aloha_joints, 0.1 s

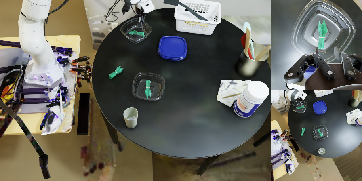R joints 13 27 15 -113 -9 139 50, 545 279 87, 0 0 -100, 28 96 0, 50. Camera 464 -888 1241, 2 51 -86, 100 -4 -1
[0.230, 0.468, 0.255, -1.980, -0.161, 2.428, 0.871, 0.57]

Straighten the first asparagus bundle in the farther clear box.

[0.231, 0.471, 0.254, -1.980, -0.163, 2.428, 0.871, 0.58]
